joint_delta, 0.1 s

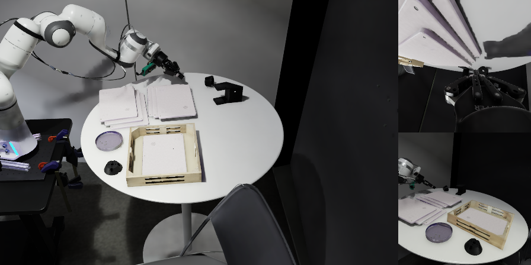R joints 37 45 -1 -82 -77 131 106, 739 358 62, 77 -36 -52, 34 93 -15, 2. Camera 828 -1202 1006, 0 76 -65, 100 0 0

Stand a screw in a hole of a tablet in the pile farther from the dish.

R499471504453485525510499
